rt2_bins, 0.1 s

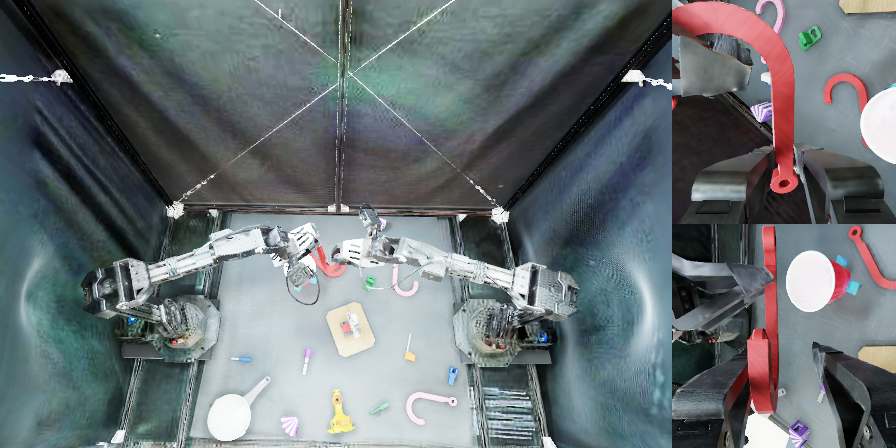R 137 10 287, 17 69 -70, 10 -72 -68, 37. L 184 61 270, 24 -58 -78, -33 71 -62, 13. Camera -219 16 1240, 44 -1 -90, 1 -100 1

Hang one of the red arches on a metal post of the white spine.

0 128 128 128 128 128 128 97 128 128 127 128 128 128 255
